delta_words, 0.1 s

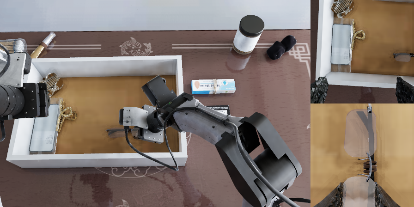R -71 816 284, -57 82 -1, 0 1 100, 31. L -287 557 265, -2 91 41, 100 0 6, 74. Camera 860, -2 91 42, 100 2 0

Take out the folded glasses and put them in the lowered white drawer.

R left 5 down 20 tipaway 0 close 4 L right 1 up 6 near 1 tipaway 2 open 1
